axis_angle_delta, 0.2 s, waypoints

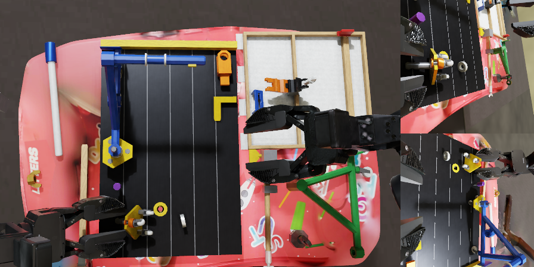R 378 -136 131, -3 76 -65, 100 4 0, 50. L 251 91 43, 9 -84 -53, -99 -1 -15, 29. Camera 301 7 858, 14 -8 -99, -1 -100 8

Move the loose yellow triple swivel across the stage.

right position: 0.0 0.0 0.0; rotation: -0.14 -0.36 0.92 0.3; gripper: 5.0
left position: 0.1 -0.4 -0.2; rotation: 0.16 -0.84 0.51 0.1; gripper: 0.0
